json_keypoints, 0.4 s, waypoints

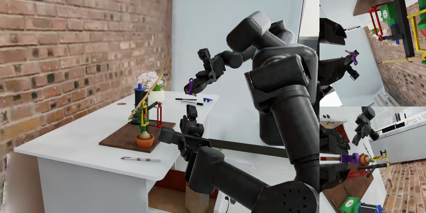R 332 -177 173, 33 88 -36, 90 -40 -17, 18. L 302 -5 121, 40 -88 26, -36 11 93, 30. Camera 55 958 423, 34 -90 -27, -94 -35 0
{"right": {"points": [293.3, -282.4, 216.1, 315.3, -169.7, 176.6, 349.5, -185.0, 170.2]}, "left": {"points": [254.8, 101.2, 90.1, 293.2, -2.0, 144.0, 311.3, -7.3, 97.7]}}

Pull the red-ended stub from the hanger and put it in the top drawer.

{"right": {"points": [284.6, -185.5, 164.5, 323.9, -72.6, 178.8, 339.9, -78.6, 168.5]}, "left": {"points": [254.9, 101.2, 90.3, 293.1, -2.0, 144.6, 311.4, -7.4, 97.5]}}
